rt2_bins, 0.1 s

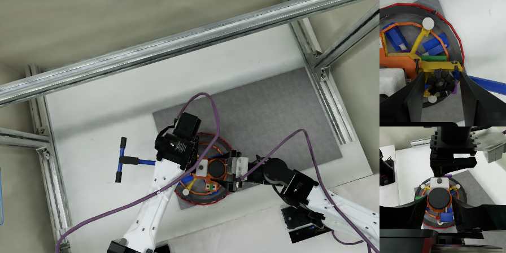R 232 -13 151, 38 89 -27, 92 -38 3, 62. L 270 92 135, 2 -1 -100, 38 92 0, 51. Camera 233 70 956, 18 -5 -98, -28 -96 0

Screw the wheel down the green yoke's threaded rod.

0 128 128 128 128 128 128 192 128 128 128 128 128 135 105
